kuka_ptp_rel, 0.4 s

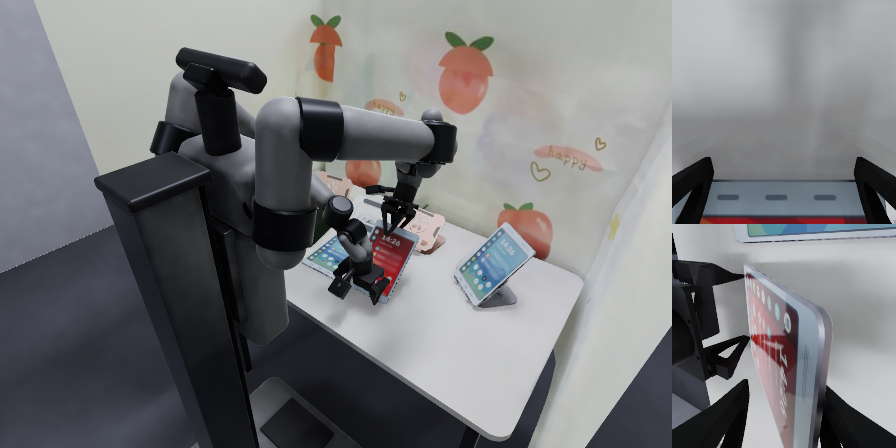R joints -75 22 -84 -75 16 39 -86, 401 -88 131, -49 -1 -87, 87 3 -49, 41. L joints -55 13 -96 -100 -45 4 -68, 262 -97 12, 4 0 -100, -3 100 0, 90. Camera -357 -537 751, 63 53 -57, 65 -76 0

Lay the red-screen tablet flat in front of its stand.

R: PTP_REL {A1 3.85, A2 -5.60, A3 0.16, A4 10.52, A5 -2.02, A6 -4.23, A7 0.23}
R: GRIP(70.0)
L: GRIP(90.0)
